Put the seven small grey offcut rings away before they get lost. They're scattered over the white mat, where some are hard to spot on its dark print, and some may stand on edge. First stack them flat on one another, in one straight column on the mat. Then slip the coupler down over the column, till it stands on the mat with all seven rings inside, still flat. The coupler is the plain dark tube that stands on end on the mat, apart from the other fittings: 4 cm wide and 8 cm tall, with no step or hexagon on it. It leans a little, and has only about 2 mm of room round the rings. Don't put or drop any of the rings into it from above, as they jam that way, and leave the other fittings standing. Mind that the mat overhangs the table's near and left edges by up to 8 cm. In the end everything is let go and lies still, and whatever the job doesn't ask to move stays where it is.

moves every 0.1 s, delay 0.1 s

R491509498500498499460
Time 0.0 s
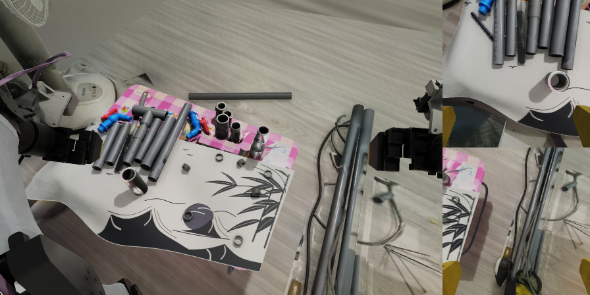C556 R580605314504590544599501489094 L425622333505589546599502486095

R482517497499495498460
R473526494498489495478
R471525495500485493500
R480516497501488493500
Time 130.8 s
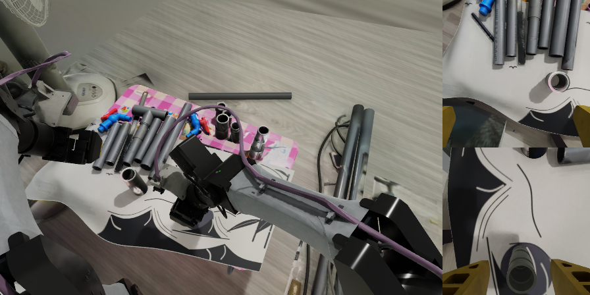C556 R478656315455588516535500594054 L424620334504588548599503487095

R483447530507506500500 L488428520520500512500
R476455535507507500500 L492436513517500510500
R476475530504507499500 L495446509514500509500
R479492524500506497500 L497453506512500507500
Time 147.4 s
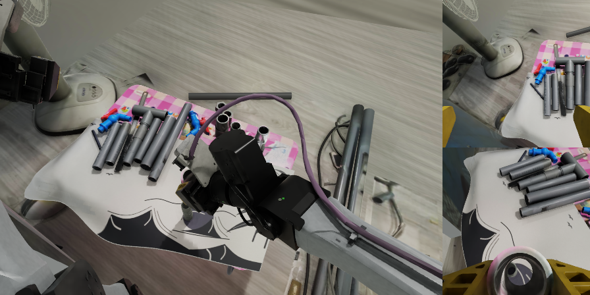C556 R484628317434561545556499583039 L420575341483559579594534495095

R493508502
R493508502
R493508502
R493508502
R493508502
R494506502
R495501501
R496497501
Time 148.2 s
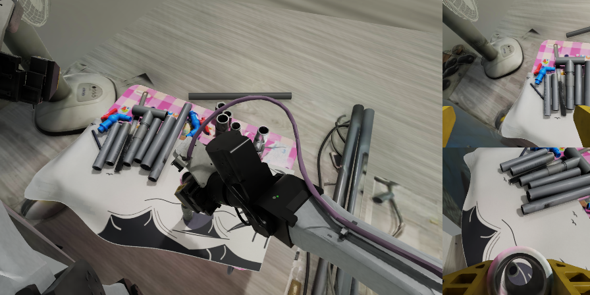C556 R483631317435562543556501583039 L420575341483559579594534495095

R497496501
R498497501
R498497501
R499497501
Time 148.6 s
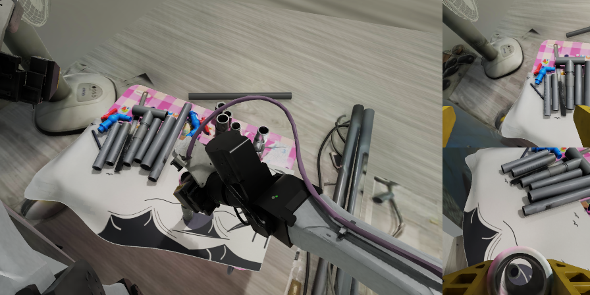C556 R482631317434562543555502583039 L420575341483559579594534495095

R499497501
R499498501
R499498501
R499497501
R497501498501498501500
R495503496501497501500
R494506494501496500500
R496507495501496499500
R496508495501496499500
R497508495501496499500
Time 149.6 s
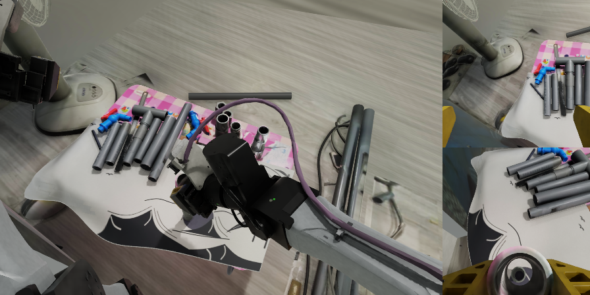C556 R481631316432560541553502585039 L420575341483559579594534495095

R497508495501496499500
R498508497501497499500
R499508498502497499500
R500508498502498498500
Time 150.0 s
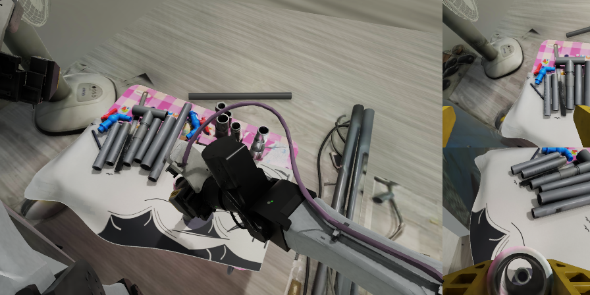C556 R480632315430560540551503586039 L420575341483559579594534495095

R500507499
R500505499
R501505500
R501504500
